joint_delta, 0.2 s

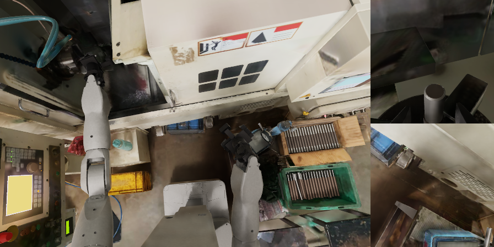R joints 16 2 -6 127 74 -45 73, 439 -244 236, 55 2 -84, 52 -79 32, 89. L joints 40 18 -11 -48 -75 15 18, 909 435 303, 88 33 -33, -34 -2 -94, 33. Torso joints -217. Base. Head -10 52. Camera 306 -71 1150, 23 6 -97, -9 -99 -8

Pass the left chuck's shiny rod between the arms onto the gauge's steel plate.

L500499500500501500499499 B500500500
